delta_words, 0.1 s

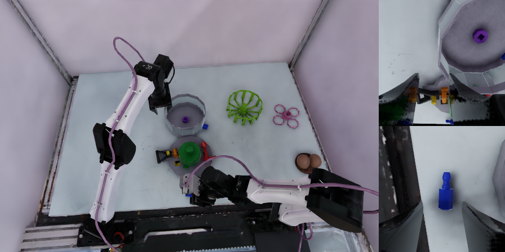R 14 896 200, -70 71 5, 8 0 100, 47. L -124 788 524, -4 97 26, 99 0 17, 36. Camera 923, -1 87 49, 100 1 0

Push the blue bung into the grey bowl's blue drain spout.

R left 6 down 6 away 4 cw 2 open 1 L right 1 up 2 near 1 tipaway 0 close 1
